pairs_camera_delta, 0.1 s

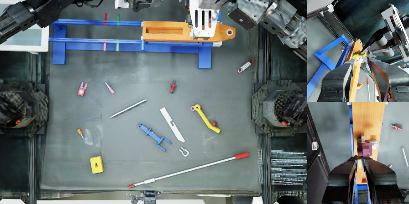R 101 -217 594, -4 1 100, -3 100 -1, 5. L 11 -257 574, 98 0 19, 16 51 -84, 22. Camera 839, 0 -2 -100

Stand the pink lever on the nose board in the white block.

R: position x=+0 y=+0 z=+3 rotation rx=-0.1 ry=+0.2 rz=-0.1 grip=-5 | L: grip=+1
